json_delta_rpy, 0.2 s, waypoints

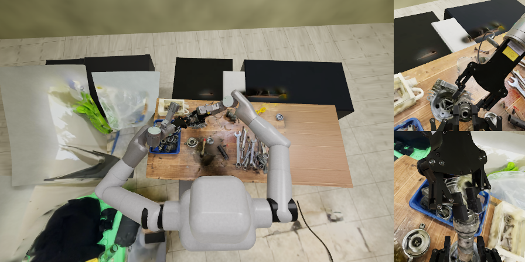R 497 69 215, -11 81 -58, 94 28 21, 40. L 477 108 261, 56 -59 -58, -60 -77 20, 18. Camera 75 59 1220, 32 -1 -95, -6 -100 -1

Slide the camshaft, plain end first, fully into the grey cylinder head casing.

{"right": {"position": {"x": 7.7, "y": -32.2, "z": 2.7}, "rotation": {"roll": 0.0, "pitch": 3.6, "yaw": -2.7}, "grip": 0.58}, "left": {"position": {"x": 0.1, "y": 0.0, "z": 0.1}, "rotation": {"roll": -0.1, "pitch": -0.1, "yaw": 0.0}, "grip": 0.00}}
